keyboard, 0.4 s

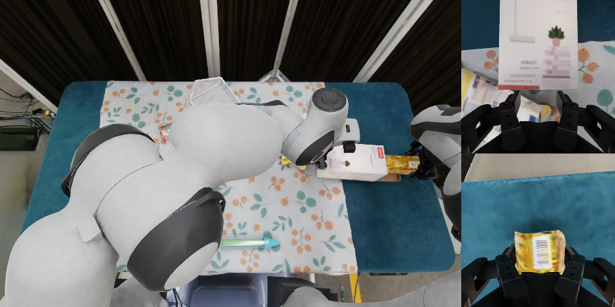R 612 788 276, -3 100 0, -7 0 -100, 61. L 293 755 294, 26 97 -2, -6 0 -100, 50. Camera 834, 1 93 37, 100 -1 0

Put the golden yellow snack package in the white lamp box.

R> a47 f2 w3 x1 L> x1
